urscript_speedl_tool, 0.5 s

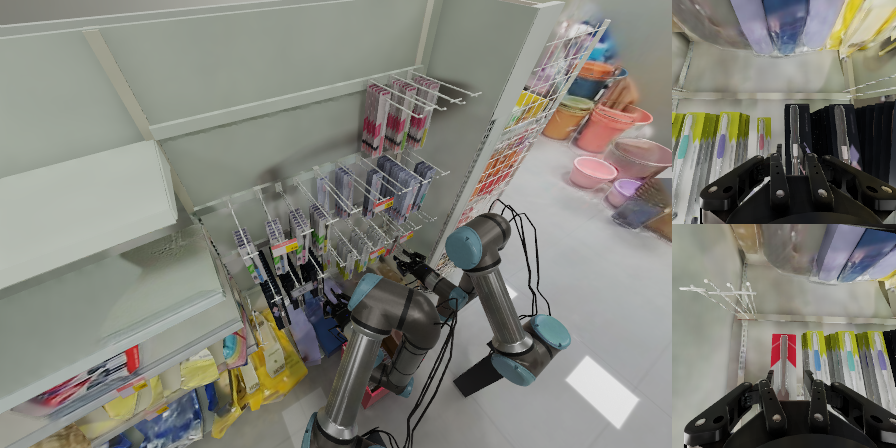R 290 994 710, -57 17 80, -81 0 -58, 53. L -27 1015 528, -50 17 85, -86 0 -51, 30. Camera 1690, 0 74 67, 100 0 0

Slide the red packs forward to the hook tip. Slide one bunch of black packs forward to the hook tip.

speedl(in_tool([-0.041, 0.013, -0.036, 0.01, 0.00, 0.00]), a=5) # right
rq_move(101) # right
speedl(in_tool([-0.003, -0.058, -0.005, 0.11, 0.01, 0.01]), a=5) # left
rq_move(208) # left
